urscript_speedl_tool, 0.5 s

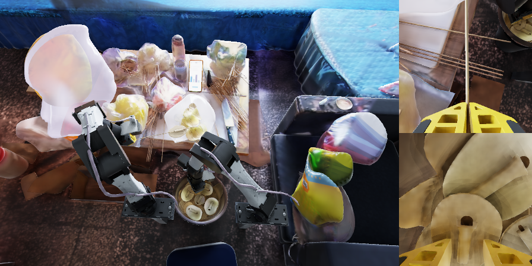R -17 1097 279, -5 97 -22, 48 -17 -86, 25. L -281 809 411, 49 87 11, 22 0 -98, 1. Camera 1363, 0 88 48, 100 0 0

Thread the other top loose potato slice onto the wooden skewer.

speedl(in_tool([0.001, 0.001, -0.001, -0.01, 0.00, 0.03]), a=5) # right
rq_move(255) # right
speedl(in_tool([0.000, 0.000, 0.000, 0.00, 0.00, 0.00]), a=5) # left
rq_move(255) # left
